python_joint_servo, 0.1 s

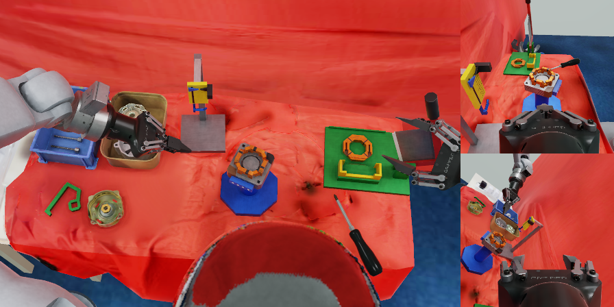R joints 23 -7 -70 119 34 25 -31, 420 -203 353, 49 82 -28, 68 -16 72, 67. L joints 126 30 -53 -95 -73 -17 47, 440 165 191, 7 -82 -57, -100 -9 0, 0. Camera -33 21 1107, 46 5 -89, 12 -99 0
right.servo_j([0.408, -0.129, -1.216, 2.070, 0.587, 0.429, -0.539])
right.gripper.move(0.067)
left.servo_j([2.194, 0.527, -0.924, -1.656, -1.273, -0.290, 0.818])
left.gripper.move(0.000)

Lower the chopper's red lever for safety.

right.servo_j([0.364, -0.156, -1.285, 2.020, 0.654, 0.494, -0.444])
right.gripper.move(0.063)
